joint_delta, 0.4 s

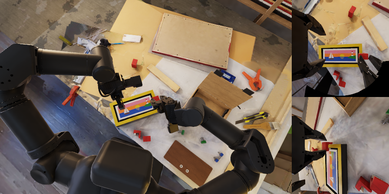R joints 95 -134 -96 -119 51 -46 54, 409 -14 101, 38 35 -86, -64 77 3, 42. L joints 41 143 49 -117 137 65 19, 336 168 134, 1 -2 -100, -80 -61 0, 100. Camera 158 -38 957, 27 9 -96, 36 -93 1

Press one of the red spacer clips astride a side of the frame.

R507500502500510504496458 L500500500500500500500501
